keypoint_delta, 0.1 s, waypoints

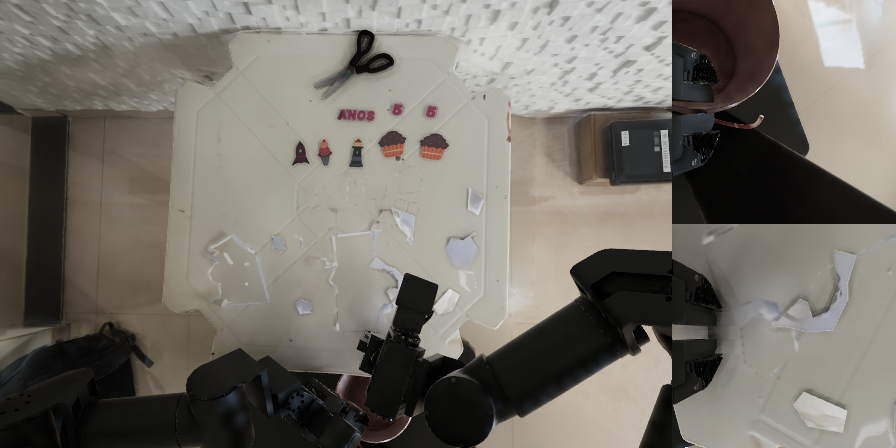R 40 881 -144, 1 100 0, 94 -1 -34, 12. L -16 931 -312, 47 71 -51, -56 -20 -80, 10. Camera 895, -5 100 7, 100 5 0

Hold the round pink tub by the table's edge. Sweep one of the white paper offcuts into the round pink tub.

R502500503500500498500500498 L499500499507503510495499495
